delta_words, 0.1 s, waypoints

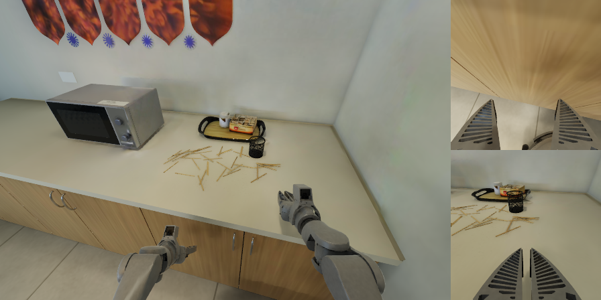R 232 579 490, 0 48 88, 100 0 -1, 14. L -201 830 399, 2 85 53, 100 -1 -2, 119. Base. Head 0 36. Camera 654, 0 59 81, 100 0 0

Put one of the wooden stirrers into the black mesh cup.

R down 1 tipaway 0 close 1 L right 0 tipaway 0 B507495517
